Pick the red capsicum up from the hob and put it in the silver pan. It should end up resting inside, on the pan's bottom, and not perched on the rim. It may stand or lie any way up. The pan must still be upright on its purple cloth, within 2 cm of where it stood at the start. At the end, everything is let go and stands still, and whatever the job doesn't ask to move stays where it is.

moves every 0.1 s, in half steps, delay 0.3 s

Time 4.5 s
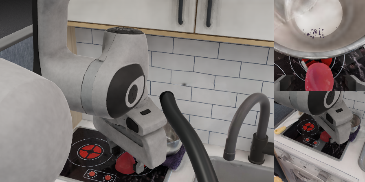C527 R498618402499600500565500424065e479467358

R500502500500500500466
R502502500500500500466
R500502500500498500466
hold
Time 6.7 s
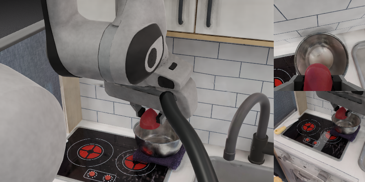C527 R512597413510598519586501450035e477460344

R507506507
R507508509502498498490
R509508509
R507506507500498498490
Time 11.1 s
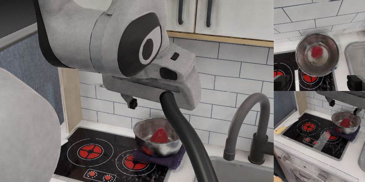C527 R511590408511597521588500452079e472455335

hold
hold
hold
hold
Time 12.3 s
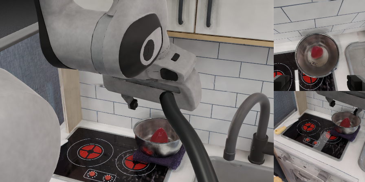C527 R512590408511597521588500453079e473456335

hold
hold
hold
hold
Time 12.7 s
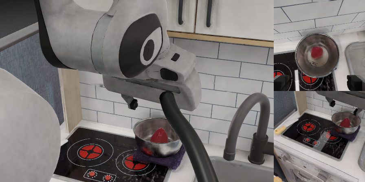C527 R512590408511597521588500453079e473456335

done
